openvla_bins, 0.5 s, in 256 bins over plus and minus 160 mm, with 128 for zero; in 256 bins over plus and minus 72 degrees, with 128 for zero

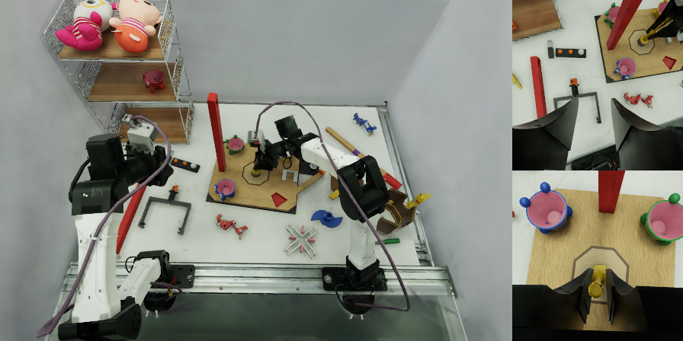R -1 -23 1019, -83 24 50, 5 -87 49, 16. L -256 -9 764, 30 -36 88, 95 23 -23, 46. Camera 953, 3 -51 -86

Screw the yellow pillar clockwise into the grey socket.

131 131 129 125 151 168 0 128 128 128 128 128 128 134
